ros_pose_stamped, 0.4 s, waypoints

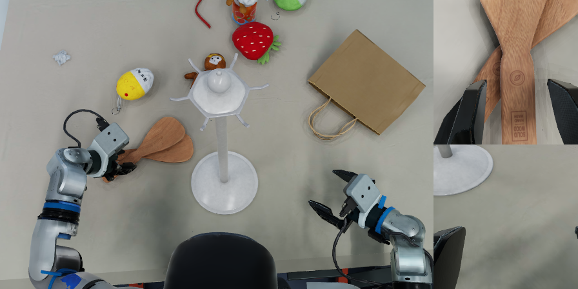R 231 -215 70, 66 62 -42, 70 -72 4, 82. L 348 200 27, 34 -47 -82, -80 -60 2, 44. Camera -5 12 869, 40 -2 -91, -8 -100 -2
right_pose: {position: {x: 0.2309, y: -0.2152, z: 0.0698}, orientation: {x: -0.777, y: -0.327, z: -0.505, w: 0.187}}
right_gripper: {position: 0.0820}
left_pose: {position: {x: 0.3477, y: 0.2000, z: 0.0266}, orientation: {x: 0.853, y: -0.425, z: 0.268, w: 0.143}}
left_gripper: {position: 0.0439}

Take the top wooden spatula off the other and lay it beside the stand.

left_pose: {position: {x: 0.3461, y: 0.1992, z: 0.0200}, orientation: {x: 0.853, y: -0.425, z: 0.266, w: 0.145}}
left_gripper: {position: 0.0428}
